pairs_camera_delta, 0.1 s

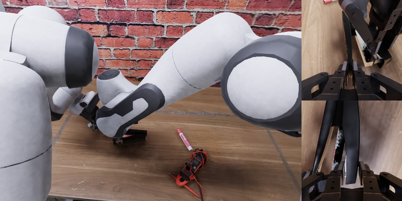R -134 161 761, -2 74 67, 20 66 -72, 21. L -173 126 814, 73 61 32, -23 65 -73, 7. Camera 701, 3 -74 -67

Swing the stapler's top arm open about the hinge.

R: position x=+16 y=+24 z=-37 rotation rx=+0.7 ry=-14.2 rz=-11.9 grip=-21 | L: position x=+3 y=-4 z=-1 rotation rx=+0.5 ry=+0.1 rz=-0.1 grip=-7
